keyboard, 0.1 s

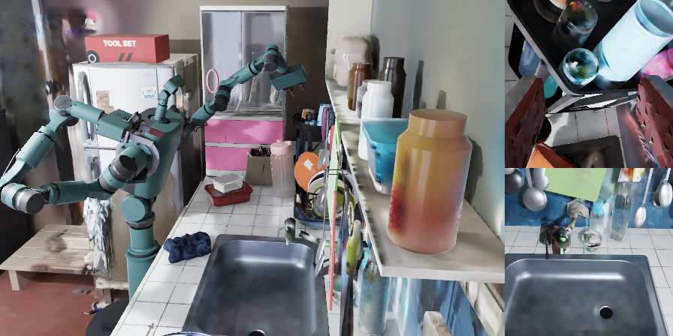R -286 368 1264, 94 34 -10, -10 -2 -99, 86. L 204 377 2045, 44 71 55, 90 -37 -24, 36. Camera 972, 0 34 94, 100 0 0

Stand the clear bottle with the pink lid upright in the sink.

L> a7 f8 w7 i1 q4
